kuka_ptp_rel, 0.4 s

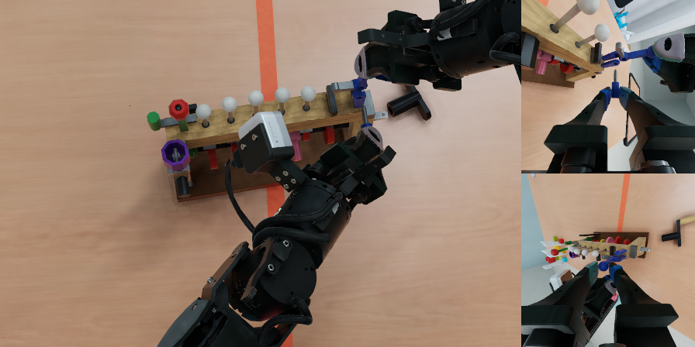R joints 39 29 -27 72 74 -10 -78, 358 -99 205, 18 59 -79, 10 -81 -58, 14. L joints 0 1 40 85 -69 20 2, 302 -92 155, 74 -53 -42, 11 -52 85, 10. Camera 40 25 918, 30 -2 -95, -6 -100 0

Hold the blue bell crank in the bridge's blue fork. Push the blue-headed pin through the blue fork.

R: PTP_REL {A1 -0.54, A2 0.03, A3 -0.33, A4 -0.07, A5 -0.17, A6 0.87, A7 0.58}
R: GRIP(0.0)
L: GRIP(0.0)
